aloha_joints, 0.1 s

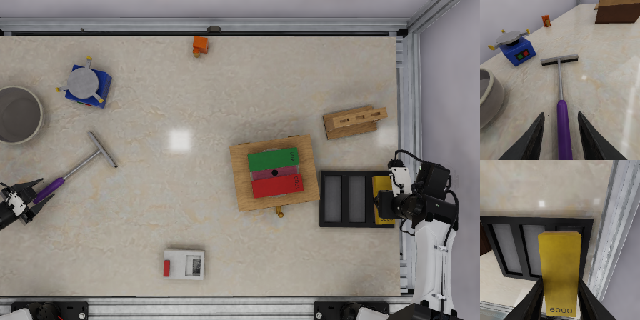R joints -18 100 69 -58 -8 -19, 304 -477 68, 7 13 -99, 1 -99 -12, 44. L joints 26 98 40 -9 58 72, 334 402 55, 55 -68 -49, -81 -57 -12, 46. Camera 355 -94 1230, 5 -1 -100, 0 -100 1
[0.449, 1.711, 0.700, -0.157, 1.012, 1.251, 0.48, -0.318, 1.738, 1.211, -1.013, -0.145, -0.333, 0.46]

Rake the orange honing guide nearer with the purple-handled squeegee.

[0.485, 1.778, 0.741, -0.218, 1.053, 1.229, 0.48, -0.335, 1.763, 1.195, -0.994, -0.137, -0.325, 0.00]
